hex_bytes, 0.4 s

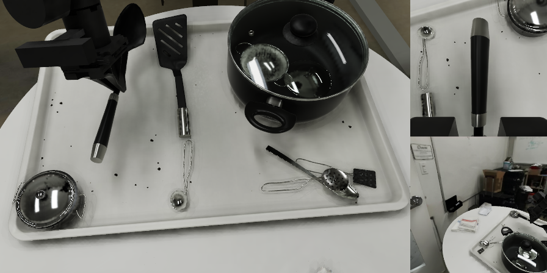R -153 453 331, 11 88 -47, -98 17 9, 9. Camera 539, 0 89 45, 100 1 0

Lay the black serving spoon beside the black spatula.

7867F89178047EE7E6FFF
